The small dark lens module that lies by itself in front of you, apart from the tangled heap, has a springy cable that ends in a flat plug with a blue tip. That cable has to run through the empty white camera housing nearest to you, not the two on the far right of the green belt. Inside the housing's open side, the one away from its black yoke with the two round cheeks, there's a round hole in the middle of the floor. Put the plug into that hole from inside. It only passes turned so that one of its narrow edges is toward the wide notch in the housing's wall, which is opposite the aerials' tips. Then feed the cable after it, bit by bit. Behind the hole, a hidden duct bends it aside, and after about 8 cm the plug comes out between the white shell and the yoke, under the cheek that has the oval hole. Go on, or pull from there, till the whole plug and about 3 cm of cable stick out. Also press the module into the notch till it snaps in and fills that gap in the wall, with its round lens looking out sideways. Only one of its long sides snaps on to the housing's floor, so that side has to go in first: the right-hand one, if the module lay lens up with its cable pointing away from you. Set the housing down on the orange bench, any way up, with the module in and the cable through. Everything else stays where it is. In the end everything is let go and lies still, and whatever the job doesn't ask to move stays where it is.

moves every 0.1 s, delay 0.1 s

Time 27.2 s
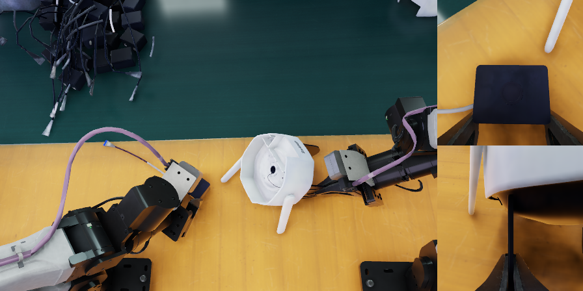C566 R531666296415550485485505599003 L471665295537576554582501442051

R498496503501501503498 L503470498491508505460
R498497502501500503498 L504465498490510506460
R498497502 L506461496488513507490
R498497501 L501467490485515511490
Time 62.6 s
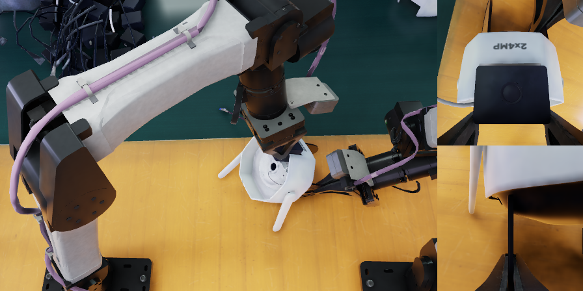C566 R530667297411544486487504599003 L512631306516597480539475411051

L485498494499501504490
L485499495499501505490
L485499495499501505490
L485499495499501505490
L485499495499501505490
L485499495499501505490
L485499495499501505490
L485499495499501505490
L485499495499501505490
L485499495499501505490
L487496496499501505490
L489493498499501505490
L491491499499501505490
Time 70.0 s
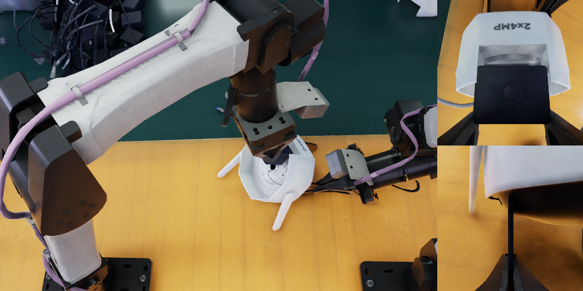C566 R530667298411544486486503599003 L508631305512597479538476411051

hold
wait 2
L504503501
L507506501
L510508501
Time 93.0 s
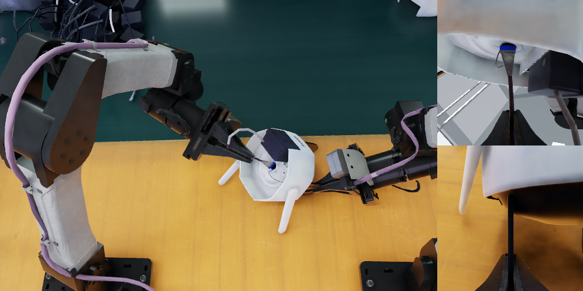C566 R530667298411544487487503599003 L499638308583518448553451569002

L500501498
L499501499
L499501499
hold
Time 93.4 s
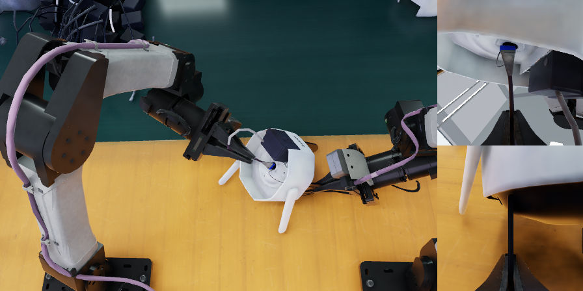C566 R530667298411544487487503599003 L499638307583517448554453570002

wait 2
L501501500
L502501501
L504501501
L505502502
L504502502
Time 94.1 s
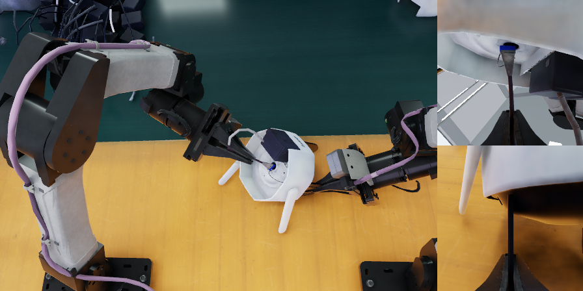C566 R530667298411544487487503599003 L500638307583517447554453570002

L503501503
L502501503
L502501503
L502501503
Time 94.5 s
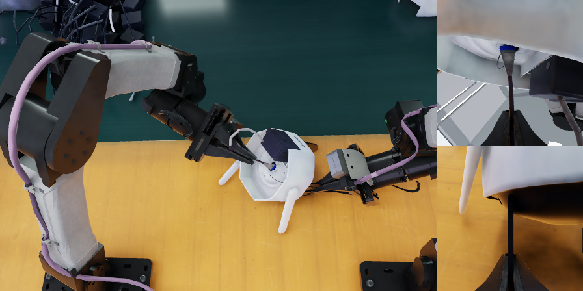C566 R530667298411544487487503599003 L500638307583517447554453570002

L502500502
L502500502
hold
hold
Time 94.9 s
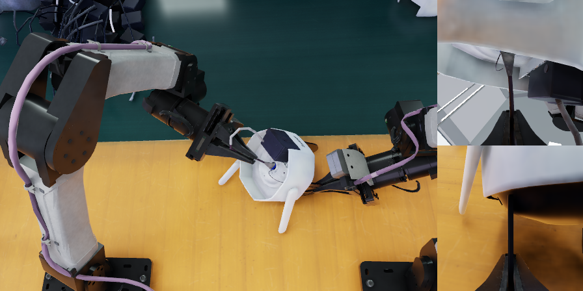C566 R530667298411544487487503599003 L501639308583517448554453570002

hold
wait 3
L501501500
L502502500
L503503500
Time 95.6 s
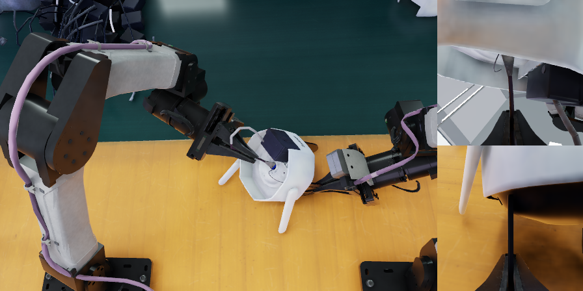C566 R530667298411544487487503599003 L501639308583518448554453570002

L504505500
L505507500
L505508499
L505511499
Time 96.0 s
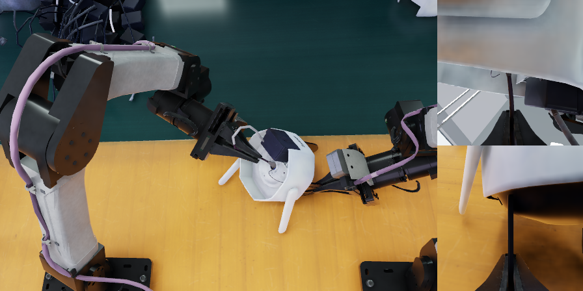C566 R530667298411544487487503599003 L503640308583518447554452569002

L506513499
L506514499500498501499
L507515500
L506514500504496501499
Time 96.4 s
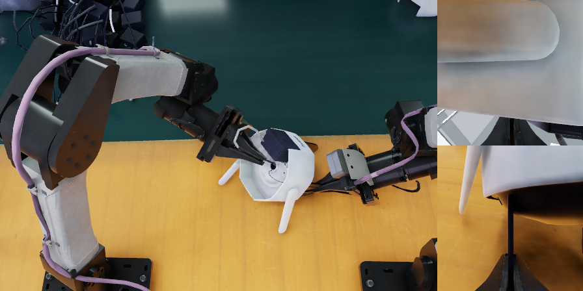C566 R530667298411544487487503599003 L504645307583518448554454571002

L507507503508495500499
L507503504510494499499
L509503508511494500499
L509507509511494501499
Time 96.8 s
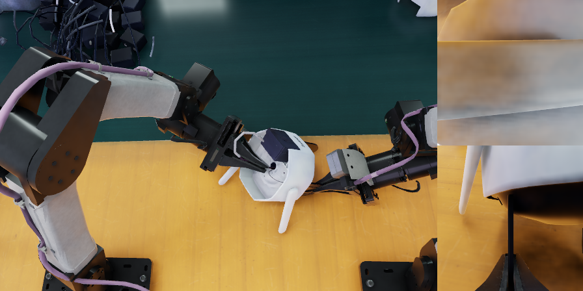C566 R530667298411544487487503599003 L505647306585519452551452572002

L508508509512493502499
L506506508511494502499
L505505508509495502499
L504504507507496502499
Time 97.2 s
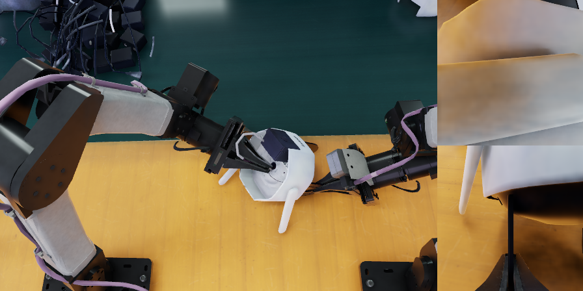C566 R530667298411544487487504599003 L507648307587521456549450572002

L503504506507497502499
L502504505507497502499
L502504505508498502499
L501503505507498502499
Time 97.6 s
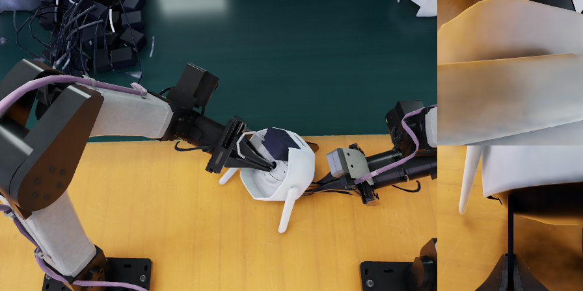C566 R530667298411544487488505599003 L507648307587522457548449572002

L501503504506498502499
L500503504504498502499
L500503503503499501499
L499503502
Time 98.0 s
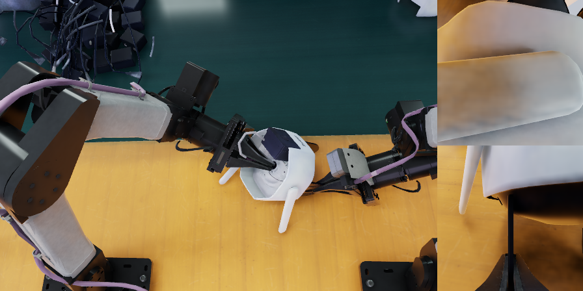C566 R530667298411544487488504599003 L507648308588524458548447570002

L499502501
L499503501
L499502501500500501514
L499502500500500501510
L500502500500500501507
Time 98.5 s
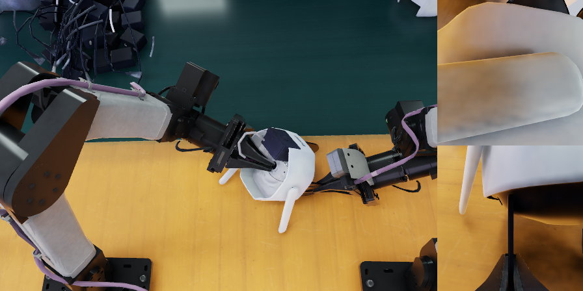C566 R530667298411544487488505599003 L507648308587525458549447569012

hold
hold
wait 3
L496502504501496502500
L491504506502493504500
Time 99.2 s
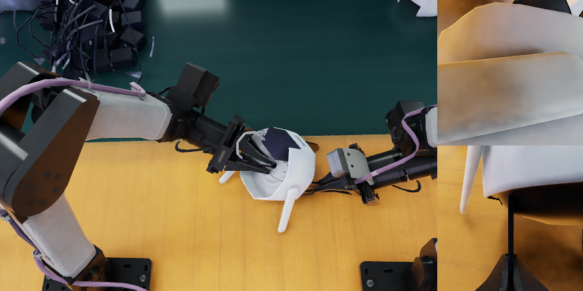C566 R530667298411544487488504599003 L507648308587525459548446569012

L485504507503491505500
L481503509501490505500
L479502508499493504500
L478500506498496502500
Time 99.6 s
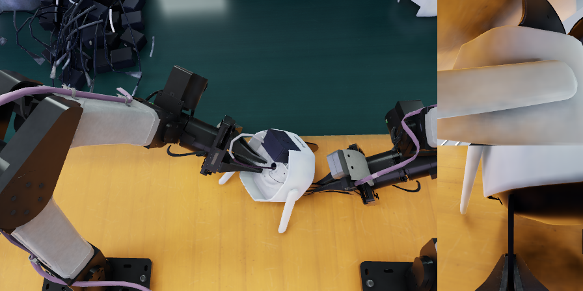C566 R530667298411544487486501599003 L502650310589533468545445570012

L475503499498498506500
R500500501497502499498 L474504493499499510500
R500500501496502499498 L473497492500499515500
R500500501496503499498 L471490493500499520500
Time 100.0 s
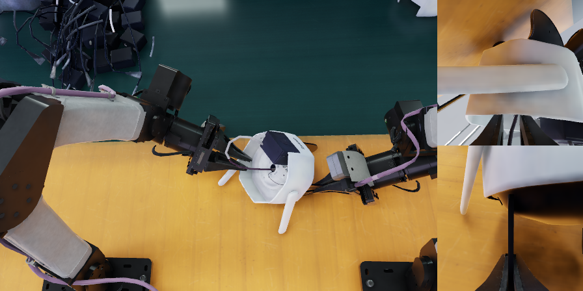C566 R529667298411544486484499599003 L495651310586542472548449571012

R501500501495503499497 L475482496500499522504
R501500501495503499498 L479477496498499523500
R501500501495503499497 L486477496496499524512
R501500501495503499497 L491478497495498525510
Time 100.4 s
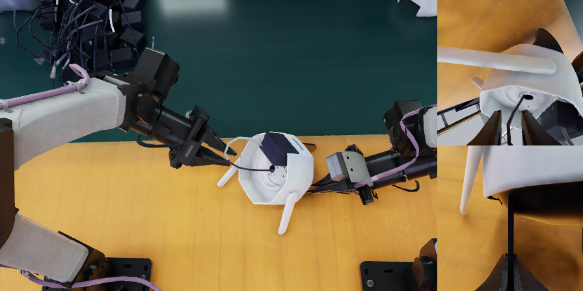C566 R529667298411544486484499599003 L488645313574563477558457569020

R501500501496503499498 L495485493493498517505
R501500501497502500498 L496490489492498510500
L496495487491498504500
L499493489492498501500
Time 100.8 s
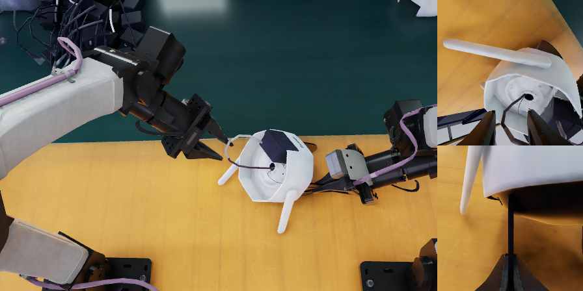C566 R529667298411544486486502599003 L487644314563574478564467570024

L502491491493499498500
L503490491494499497500
L504490493495500497500
L505490495496500496500
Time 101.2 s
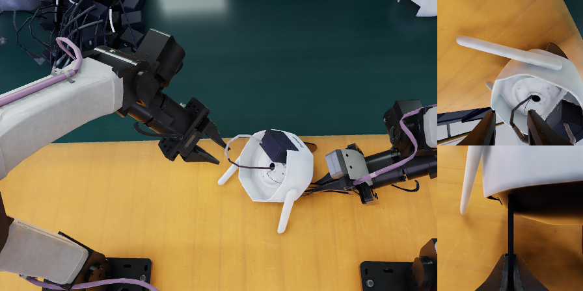C566 R529667298411544486486502599003 L486644312562575476563471572024

L505492497497500496500
L503496498499500497500
L502498499
hold
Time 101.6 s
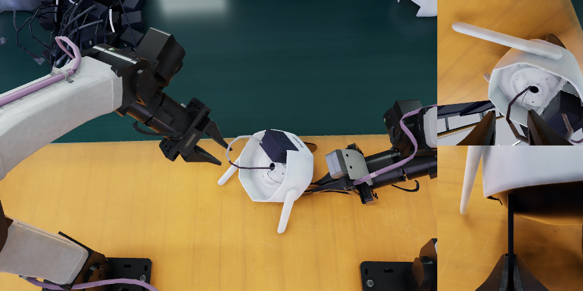C566 R529667298411544486486502599003 L487642311564572474562471573024

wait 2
L500502501
L500502501
L500502501
L499502500
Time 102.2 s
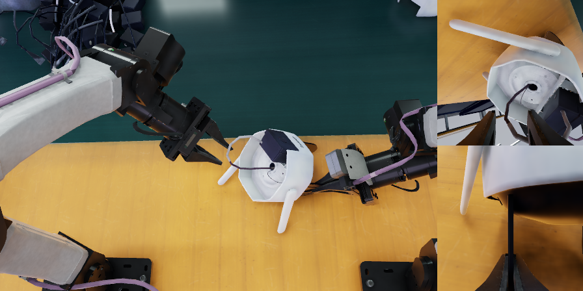C566 R529667298411544486486503599003 L487641311565572474562470572024

L499502500
L499502500
L499502499
L499502499
L499502499
L499502499
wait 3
L495498497505497506500
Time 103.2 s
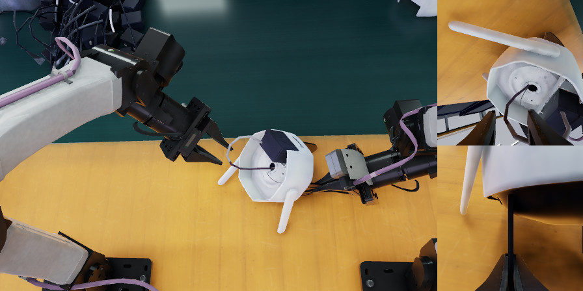C566 R529667298411544486486503599003 L487642311565572474562470572024

L490495494510493511500
L488492492515490515496
L489490496518487517500
L495495500518485518500
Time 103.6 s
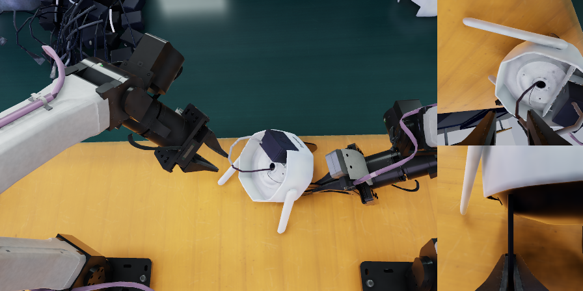C566 R529667298411544486486503599003 L485638306558581487562467571022

L500500502518484519500
L504502504518482520500
L505500506519481519500
L505501511519480517500
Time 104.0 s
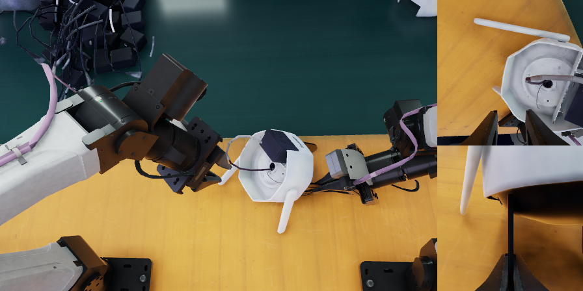C566 R529667298411544486486503599003 L488637300542591503564469570021

L505499516520481515500
L506502522517483510500
L506505525514486507500
L505509524510489504500
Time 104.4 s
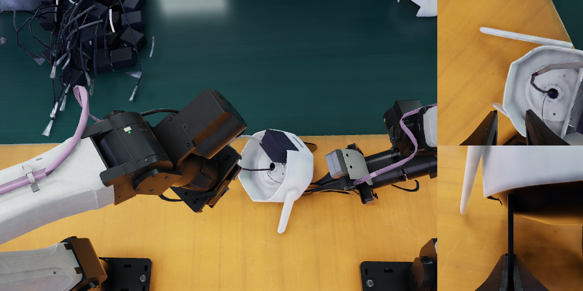C566 R529667298411544486486503599003 L489638300528594519561468573021

L505508521508492503500
L505507516507494502500
L505509513506495502500
L504510512505496502500
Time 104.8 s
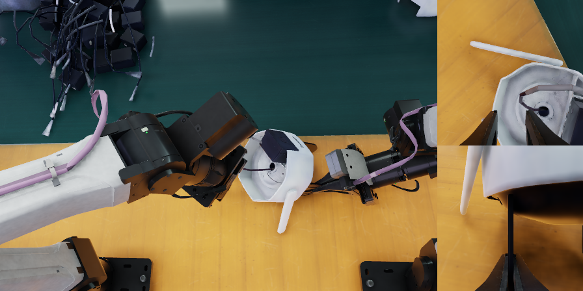C566 R529667298411544486486503599003 L491640304525594525557465574021

L503511512505496503500
L502510511504497503500
L502507509504497502500
L501505508503498502500
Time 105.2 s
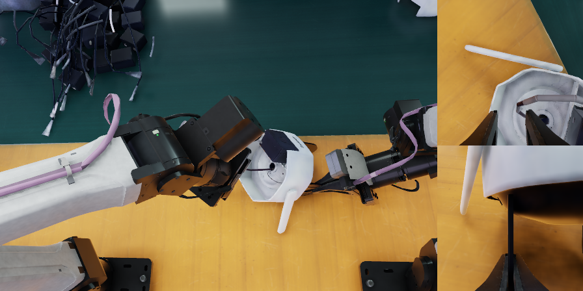C566 R529667298411544486486503599003 L491642305523594527557465574021

L500504507503498502500
L499504507503498502500
L499503507503498502500
L499503507503498502500
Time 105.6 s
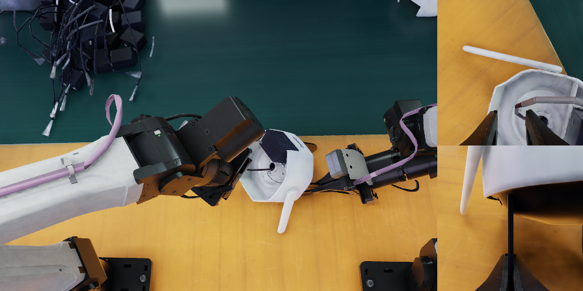C566 R529667298411544486486503599003 L491643305523593527557464574021

L499503505502498502500
L500502504
L500500502
hold
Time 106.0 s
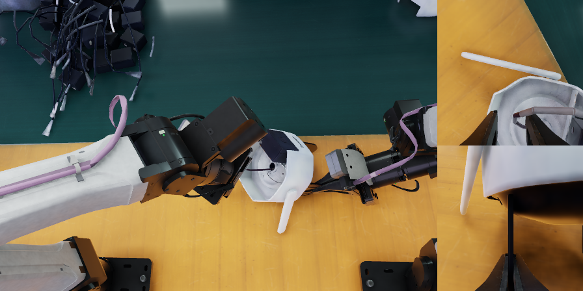C566 R529667298411544486486503599003 L491644306521593529556464575021

hold
hold
hold
hold
L501499500500501499479
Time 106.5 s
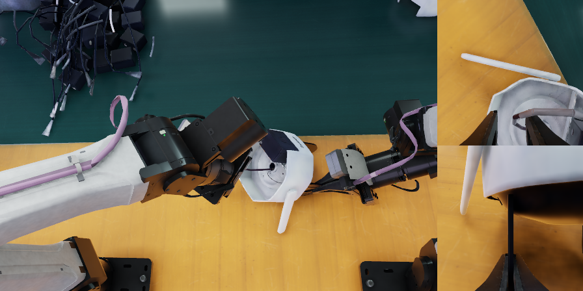C566 R529667298411544486486503599003 L491644306521593530556464575021

L501499500500501499479
L501499500500501499494
hold
hold
